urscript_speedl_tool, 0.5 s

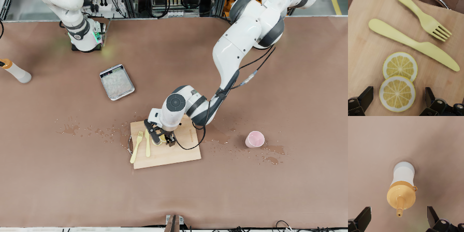R -885 856 625, 19 97 12, -58 2 81, 85. L -75 1017 264, -19 98 -11, -50 0 87, 80. Camera 1043, -2 94 34, 100 2 0

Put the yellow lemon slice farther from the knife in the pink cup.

speedl(in_tool([0.009, 0.001, 0.040, 0.00, 0.00, 0.00]), a=5) # right
rq_move(0) # right
speedl(in_tool([-0.001, 0.001, 0.006, 0.00, 0.00, 0.00]), a=5) # left
rq_move(15) # left
